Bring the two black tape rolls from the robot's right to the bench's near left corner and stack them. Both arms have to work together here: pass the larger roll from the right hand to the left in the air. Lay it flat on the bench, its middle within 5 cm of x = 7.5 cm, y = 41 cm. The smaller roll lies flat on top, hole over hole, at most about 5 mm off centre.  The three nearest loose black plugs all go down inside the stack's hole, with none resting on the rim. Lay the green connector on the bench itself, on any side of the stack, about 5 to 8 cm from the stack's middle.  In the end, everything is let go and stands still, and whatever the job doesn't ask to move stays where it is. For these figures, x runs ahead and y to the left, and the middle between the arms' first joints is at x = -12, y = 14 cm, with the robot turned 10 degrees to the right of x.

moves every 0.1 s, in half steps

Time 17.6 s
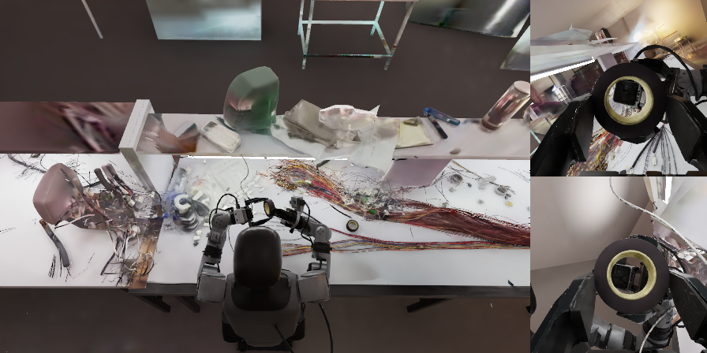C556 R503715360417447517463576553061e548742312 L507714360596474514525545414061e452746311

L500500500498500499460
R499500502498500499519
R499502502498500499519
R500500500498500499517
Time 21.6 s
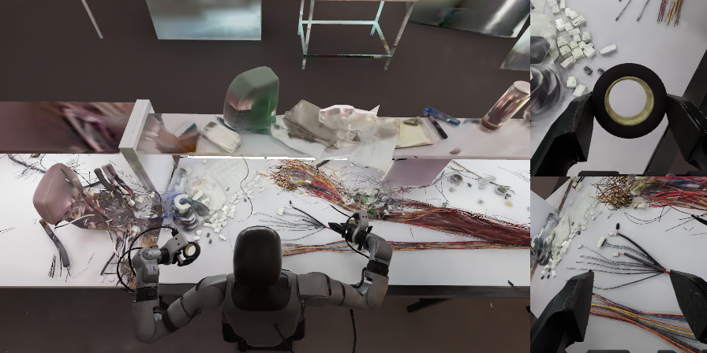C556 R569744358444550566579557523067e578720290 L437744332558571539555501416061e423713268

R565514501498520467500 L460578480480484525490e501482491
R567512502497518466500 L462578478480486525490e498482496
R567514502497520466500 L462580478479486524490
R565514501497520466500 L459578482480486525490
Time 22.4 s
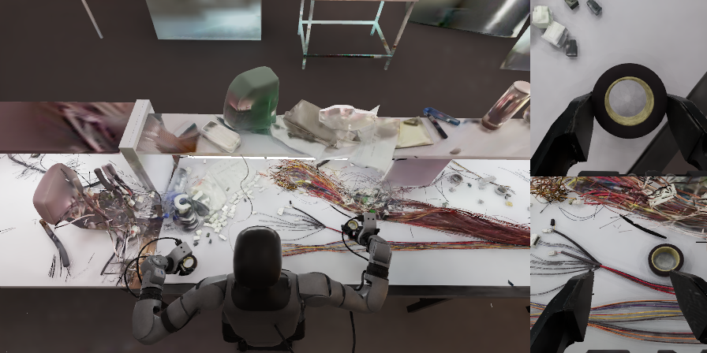C556 R585752359478567571596527504067e578720288 L431762327542585531563497422061e423712268

R543526498496518468500 L482500497498496506490
R540528498496518468500 L484500499498498506490
R533516498496512478500 L486498500
R528512498498510482500 L490500500
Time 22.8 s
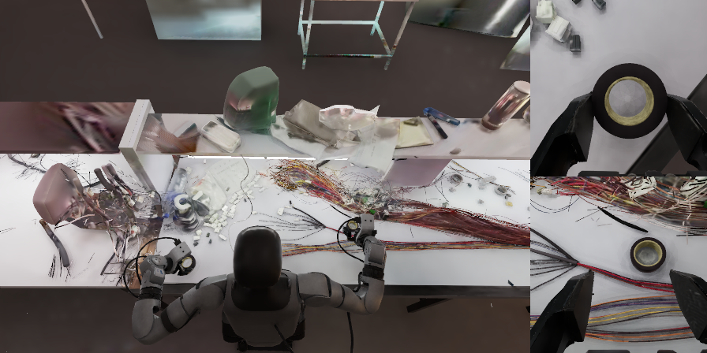C556 R588756359491571570599515497067e577723287 L430762327540586531564499423061e423711268

R527510499498510482500 L496500499
R524512500499510480500
R523512499498508482500
R523510499499508484500
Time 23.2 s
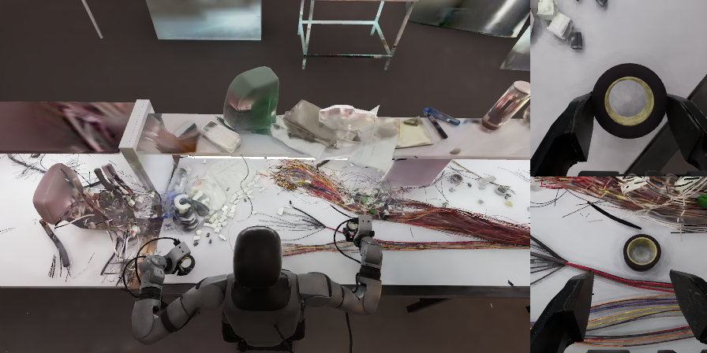C556 R589759359499572569599508494067e576725287 L429762327539586531564499423061e423711268

R524508497499508484500
R523508499500508486500
R523506499500508486500
R521502498501506488500
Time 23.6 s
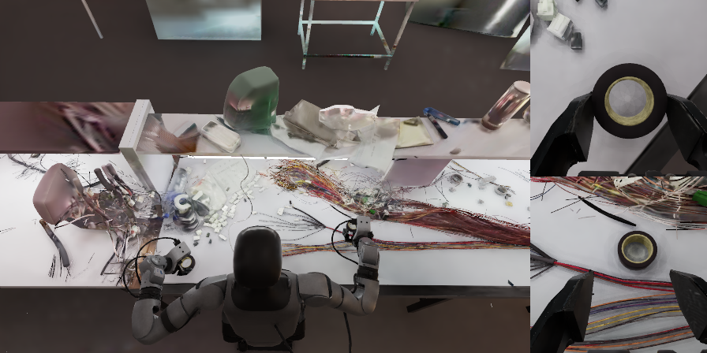C556 R590762359504572569600503491067e575726287 L429762327539586531564499423061e423711268

R518496498500504490500
R518494498500504493500
R518496495499504494500
R518494498499504494500
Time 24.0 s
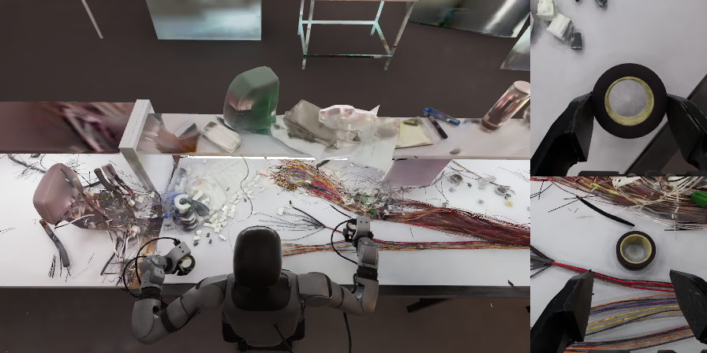C556 R591761359505572569600501491067e575726287 L429762327539586531564499423061e423711268

R517494497501504496500
R512496496
R508498498
hold
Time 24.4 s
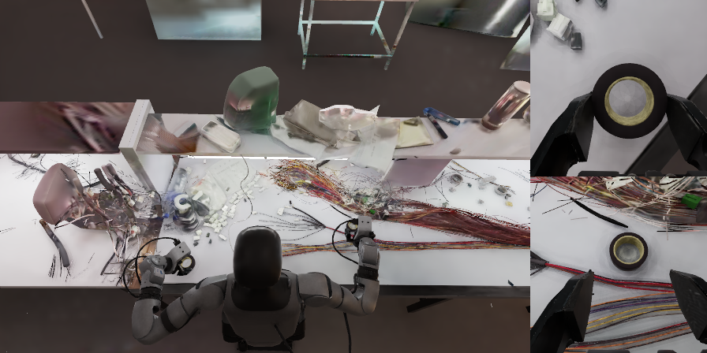C556 R592761359507572569599500489067e575726287 L429762327540586531564499423061e423711268

hold
hold
hold
R501516516 L500524500
R503532531 L500548500
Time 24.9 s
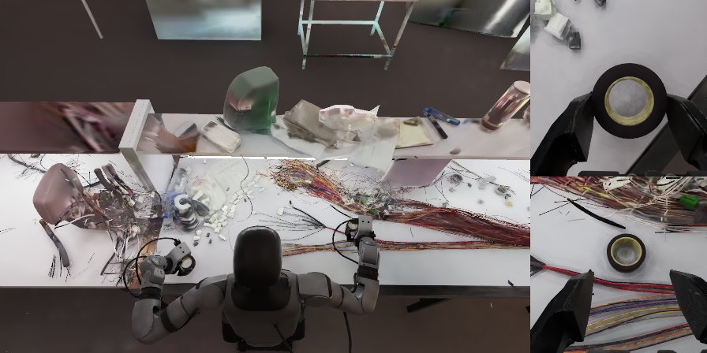C556 R593762360508571570599500489067e575726288 L429764327539586531563499423061e423712268

R502546543 L498552499
R502552543 L499544494
R503544531 L499528494
R500534522 L499520497
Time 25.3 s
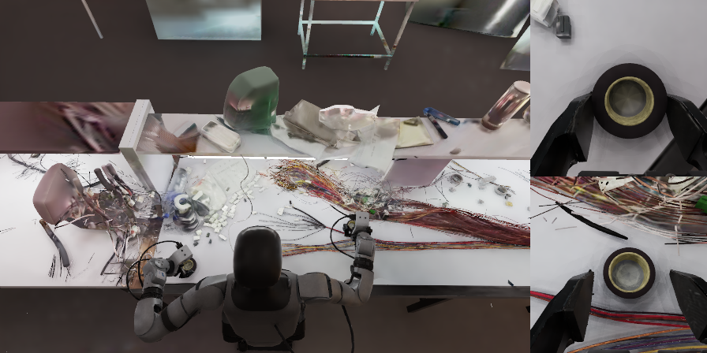C556 R594769367508572569599500488067e573728295 L429770327539586531563499423061e423714269

R499522512 L501512498
R496512512 L499510497
R495506507500498500460 L501508496498496499515
R494502505500498500460 L501508496498496499515
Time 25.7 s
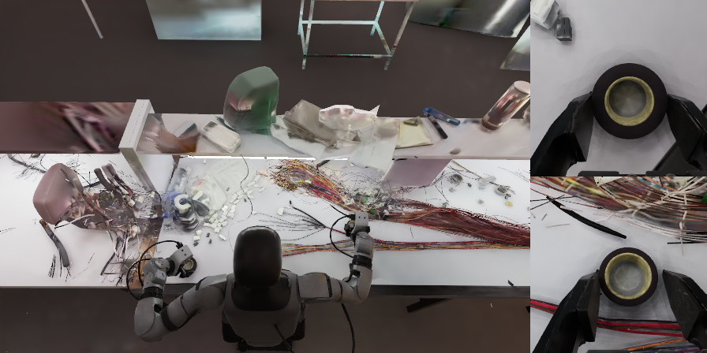C556 R595771368509572569599500488051e573729297 L429771327540586532563499422067e423715270

R492500504500498500460 L499508494497496501513
R494500505500498500460
R494500505500498500460
R495500504500498500460
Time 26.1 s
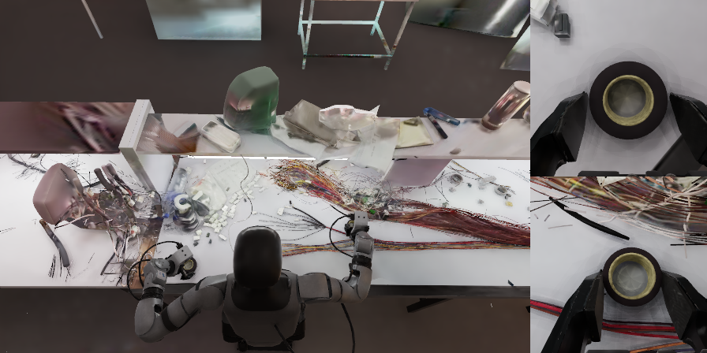C556 R594771369508572569599500489047e573729297 L429771327539586532564499423074e423714269

hold
R493472500502494508490 L490478490
R488446499503490517490 L478456482
R474420499506484531490 L482416487506502495500
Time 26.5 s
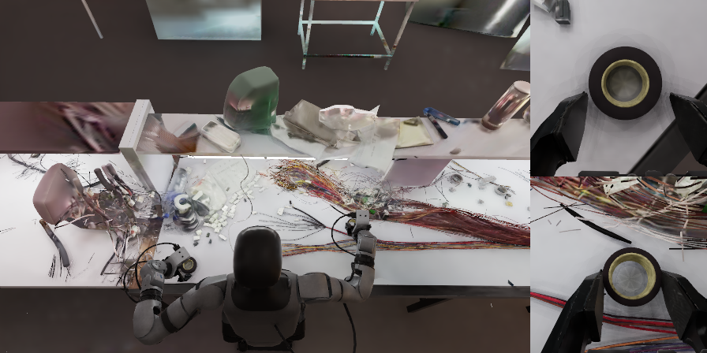C556 R593766368502572569600505493047e574726297 L426768324538588530565498424074e423713268

R462412498510482538490 L493390503516508487500
R452426496509482540490 L515390517523512482500
R445440496510482538490 L529402528526514479500
R453458497506486531490 L533424526523512482500
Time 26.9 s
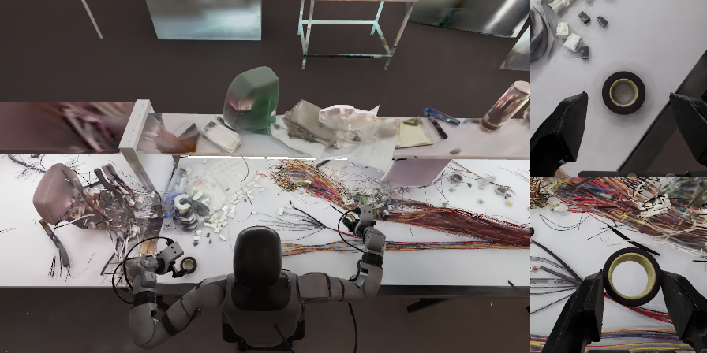C556 R585755368480567571597526503047e577722296 L429752326548580537561500421074e424710265

R451462497507486529490 L536428525523512482500
R445464496507486532490 L538426526524514480500
R448466498509488528490 L535434524520512482500
R445468496508486530490 L536434525521512480500e494488508
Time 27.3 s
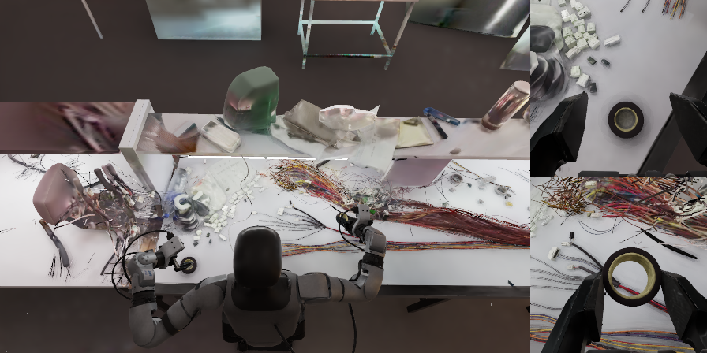C556 R577751367464561571591541511047e577721296 L434742330558570542556504417074e424711266

R439466494506484533490 L544432528524514480500e493488510
R450470495507486529490 L537442523521512483500
R445466496507486532490 L542444524524512480500
R436462494509484536490 L549442527526516477500
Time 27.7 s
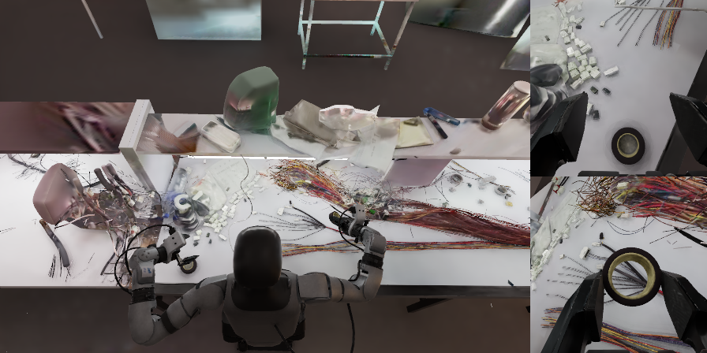C556 R568747366449552569581555519047e577723296 L441733334568558545551507414074e423710268

R422456493510480541490 L560440532531518473500
R420452493512478542490 L566446531529518472500
R421450494511478544490 L567456529529518472500
R421452491511478544490 L568462528527520472500
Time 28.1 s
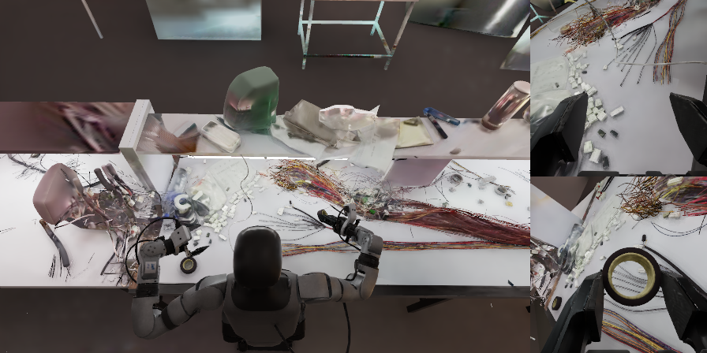C556 R554741366431534564563571530047e574726298 L451725340580538546544516412074e421714272

R422454490509478543490 L569468526527520472500
R422452490509478543490 L569474526527518472500
R422450490509478543490 L572480526528518471500
R423454488509478543490 L573484524528518471500
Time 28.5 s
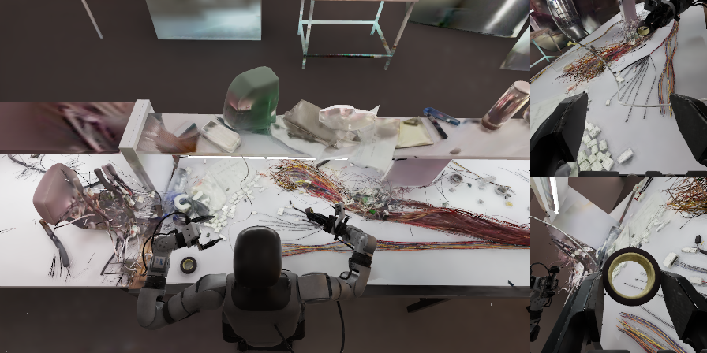C556 R541734365418512556540583540047e571731300 L463720345589517543538524411074e421719278

R423454488509478543490 L573490524527518472500
R421454487509478543490e479520510 L572496523525518474500
R420456486509476543490e476520510 L572498523525518474500
R421454487511476544490 L572500523525518474500
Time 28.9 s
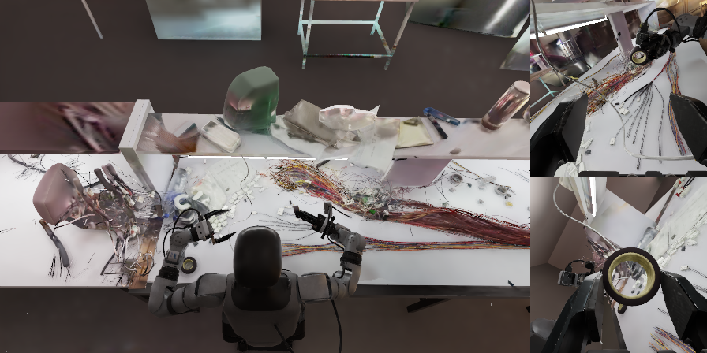C556 R528728363412489546514587547047e566735302 L476719350594495535535533412074e424729288

R421456487508476545490 L572502523527518475500
R424452486509476543490 L572502523526518477500
R430456485509478540490 L567502519525518478500
R439462487509482536490 L559502514521516483500
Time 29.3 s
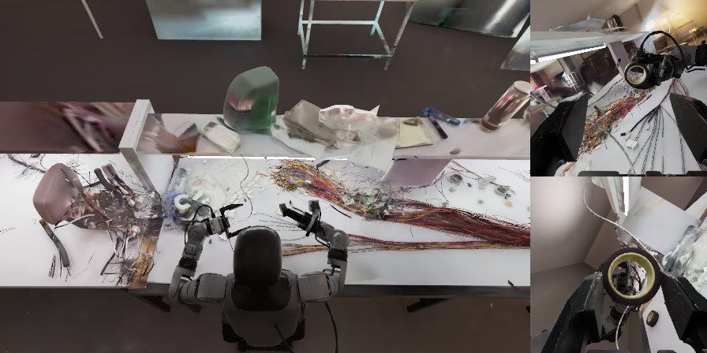C556 R515722362412467535488585551047e558739306 L487718355594476525533541415074e433739299

R449468489506484531490 L549500510519514486500
R467476492504488519490 L530498502515510493500
R471480492504490515490 L517496497509506497500
R474482492503490517490 L506494495506504499500
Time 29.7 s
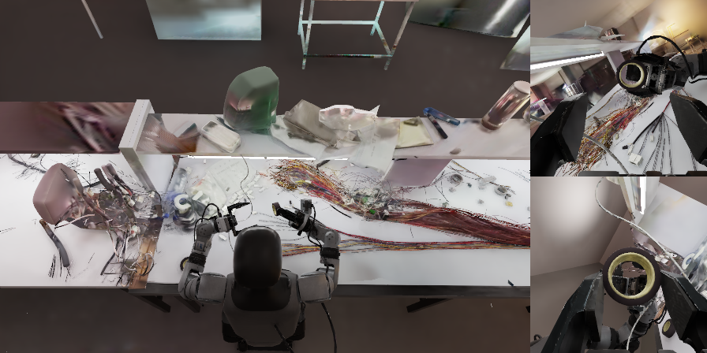C556 R510719361415457529477582552047e554741307 L492720357593471520532544416074e438742303

R474480492505490518490 L505490493506504499500
R477486494503492514490 L503490495506504499500
R480488494502492511490 L505490493506504499500
R480488494502492511490 L503492495
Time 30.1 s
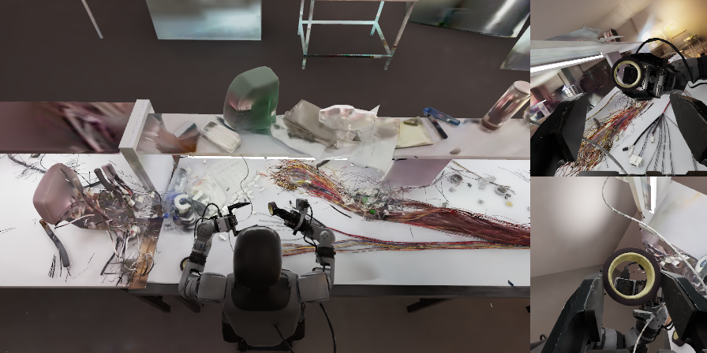C556 R506717361417451526470580552047e551742308 L492719357594471519531545416074e438742303

R482486495502492511490 L502494497
R480486494502492511490 L501494498
R483488493503494509490 L501496498
R487490494503494507490
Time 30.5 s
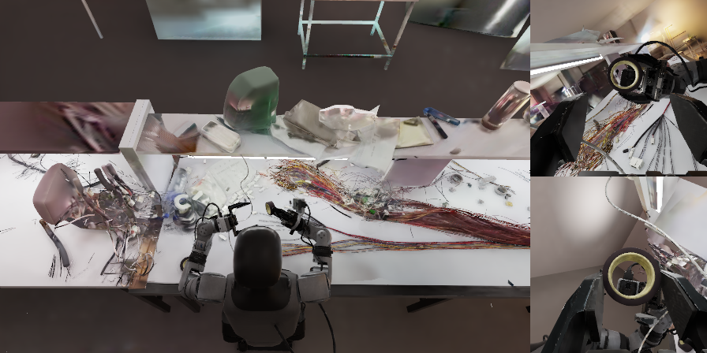C556 R504716361418448525466578553047e549742309 L492719356594470518531546417074e438742304

R492492494501496506490
R492492494501496506490
R493492495501496506490
R495492494502496504490
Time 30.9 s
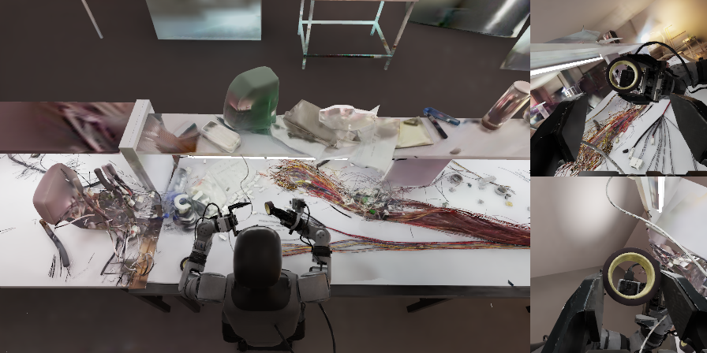C556 R504716361419447524465577553047e549743309 L492719356594470518531546417074e438742304

R496494495
R498494496
R498496499
hold
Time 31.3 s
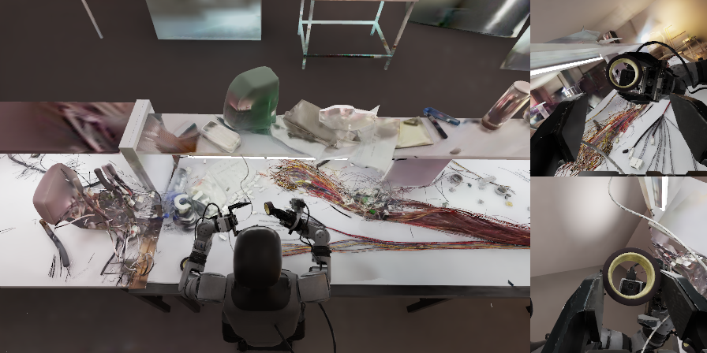C556 R503715360419446522463577553047e549742309 L492719356594470518531546417074e438742304

hold
hold
hold
L523492506
L546484510
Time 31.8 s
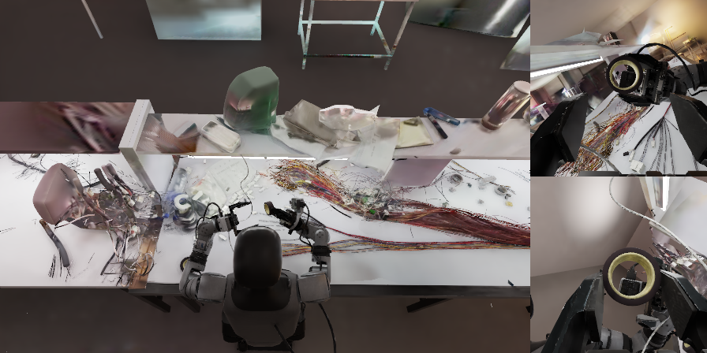C556 R503715360419446522463577553047e549742309 L494717357593469518531546417074e439742305

L563482514
L567486515
L553492515
L539498510
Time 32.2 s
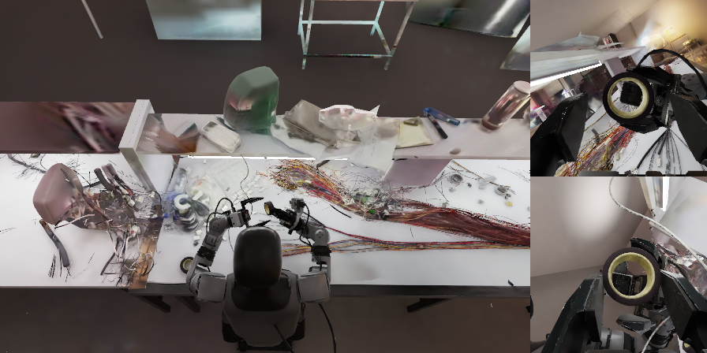C556 R503715360419446522463577553047e549742309 L504714359593469517531546417074e443743310

L522502508
L514502505
L508502503499500502460
L505502503499500502460
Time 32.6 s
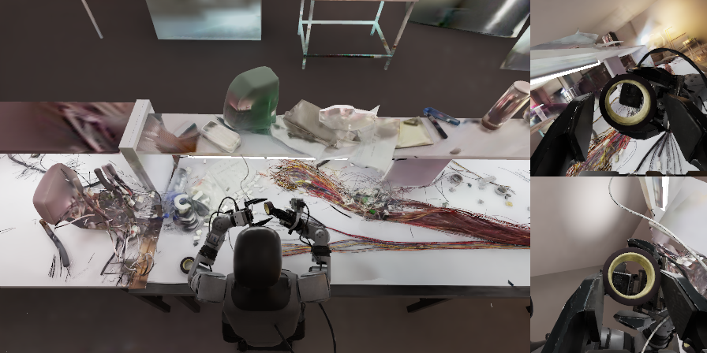C556 R503715360419446522463577553047e549742309 L506714359594470518531545416055e444743311

L503502502501498503460
L502502501501500503460
L502502501501500503460
L502502501501500503460
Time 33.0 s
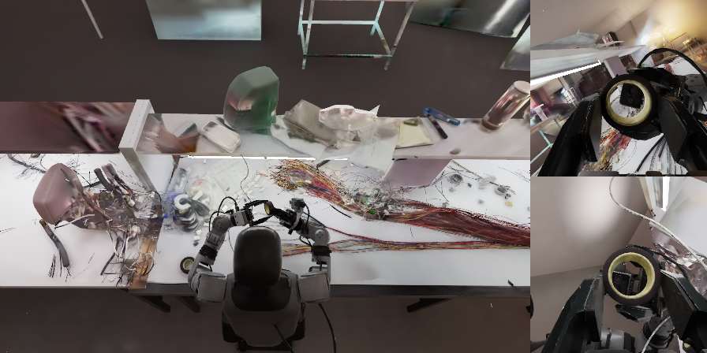C556 R503715360419445522463576553048e549742309 L506713360594470518531545416048e444743311

R500500500498500499520
R498500499498500499520
R498500499500500500517
R502496497
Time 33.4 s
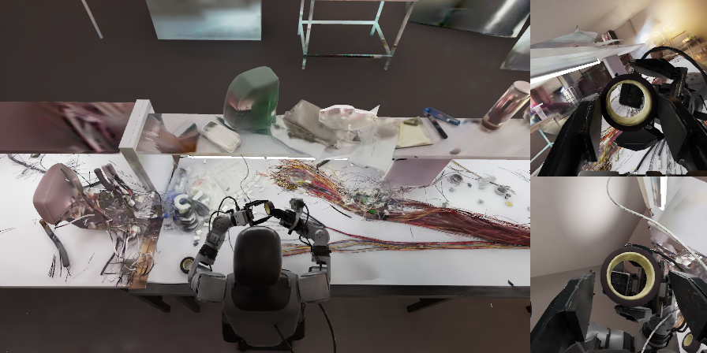C556 R503715360419446523463577552066e549743309 L507714360594471518530546416048e444743311

R504496498
hold
hold
R526518494 L472508495
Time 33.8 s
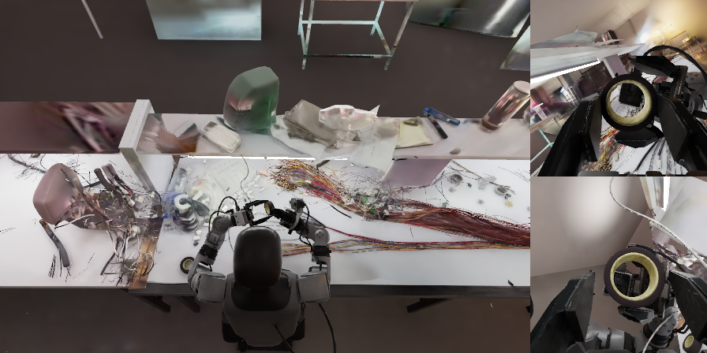C556 R504715360419445522463576553066e549742309 L506714359594471518530546416048e444743310

R550534488498502499500 L445516489498498499490
R542534492 L447512492
R545528502494508491500 L443504487492494504490
R553526508490516483500 L435500482485490511490
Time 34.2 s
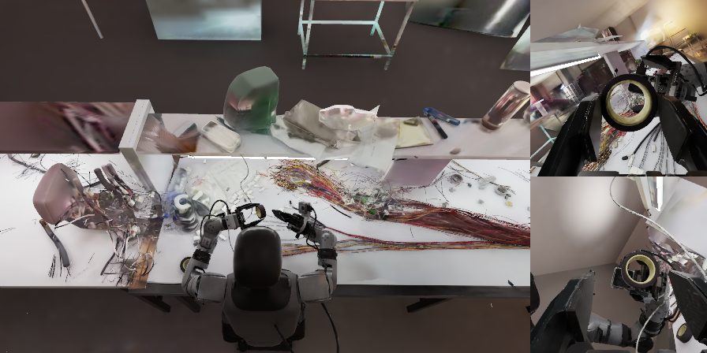C556 R511720359418449525467579552066e554742306 L497717357595475521530544416048e439742305

R560528508489518480500 L432502479483490515490
R559520509489522480500 L433494478480488515490
R560516512489524478500 L427494476479486517490
R548510511491520482500 L440494481483488515490
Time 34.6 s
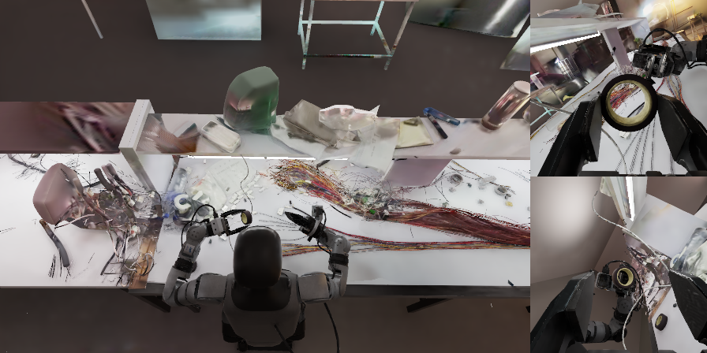C556 R521725360416462539485586549066e560740301 L486719353595490529531537412048e428735295

R550510513492520480469 L439488482483486515490
R554514513489524478469 L429492480479484517490
R551512511489520480481 L438496481481486516490
R551510511489520480500 L436488483485486514490
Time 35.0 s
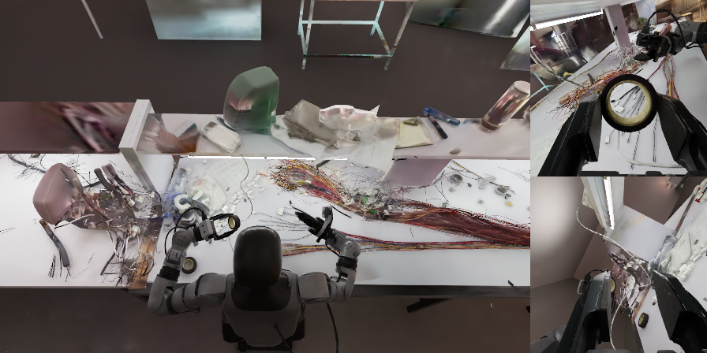C556 R529727362417476550501589545036e564738298 L476719349593504536534529411048e423726286

R557512513490524476500 L429492480482486519490
R552512509491522482500 L438494484483488517490
R554510510490522479500 L435492484483486517490e497472466
R561514513488524475500 L429496480481484521490e498472464
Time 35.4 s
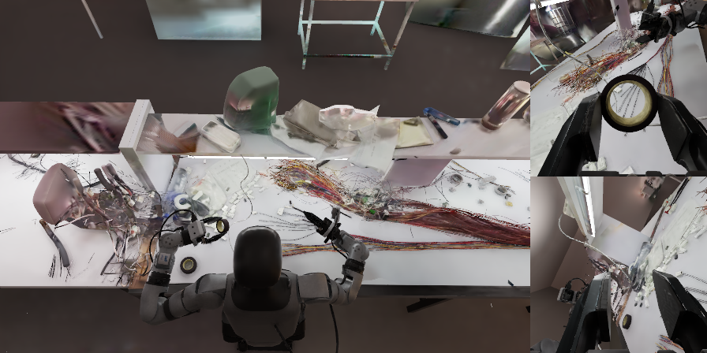C556 R538730364422490561518591538036e567736296 L465719345590519540536523410048e421720280

R554512510490520479500 L438500484481484516490
R555512511490524479500 L434500483482484519490
R566518514487528476500 L426504480477482523490
R579520516486532471500 L415512475471478528490
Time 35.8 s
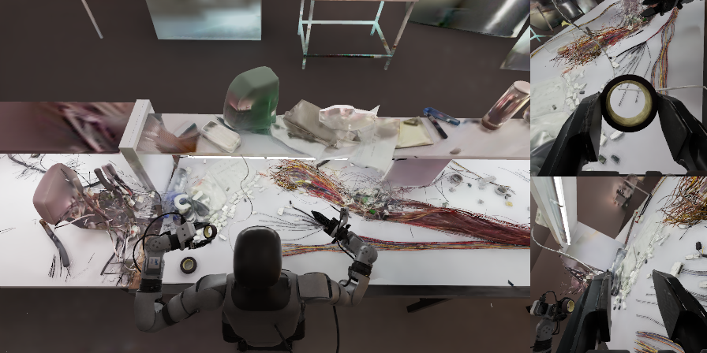C556 R547733366430506571536589528036e569733294 L455721341583535543540515410048e421715275

R583516516487534469500 L415514475471478531490
R585520518486534468500 L421518477471478531490
R586520516486536468500 L424524479471478531490
R586520516484534467500 L432530479471476531490
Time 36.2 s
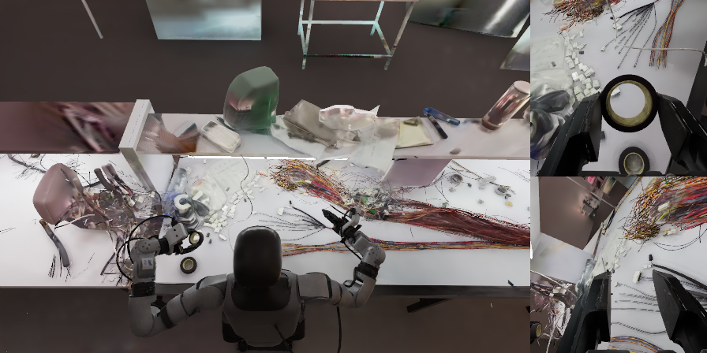C556 R559737368446525581556582512036e572730293 L444725336570557543548508412048e421710272

R587520514484536467500 L436536480471476531490
R587518514484536467500 L443542480471476531490
R590520514486536468500 L450548480470478533490e502458490
R590520514485536465500 L450560480470478533490e503458492
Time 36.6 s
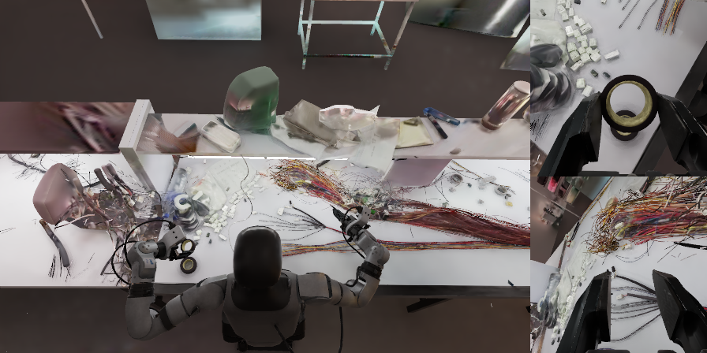C556 R572741370468541585571570493036e574728293 L436733332555575537556500417048e421705270

R592518515485536465500e503494517 L452566481473478532490
R565510508490524476500 L464544489485484521490
R557510505491522482500 L474552489488488514490
R557514503489522480500 L478566490492492509490
